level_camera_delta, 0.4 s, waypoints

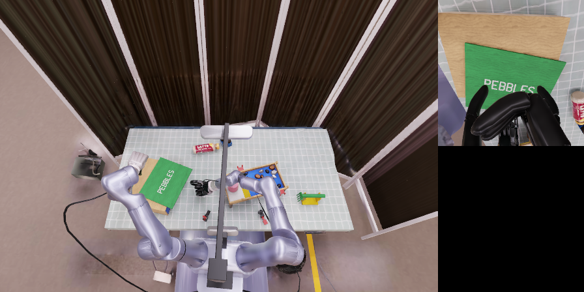R -165 1243 495, -83 -12 54, -6 99 13, 32, tips -30 92 112, -49 118 134, -43 80 79, -55 82 65, -70 76 55. L -413 1118 533, 18 98 -3, 19 0 98, 70, tips 32 81 127, 50 136 140, 44 69 83, 55 73 67, 70 70 57. Camera 1348, -1 86 51, 100 1 0

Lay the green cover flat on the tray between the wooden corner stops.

R482512494491517514498t500500500i500500500l500500500 L500500500500500500501t500501499i500500500
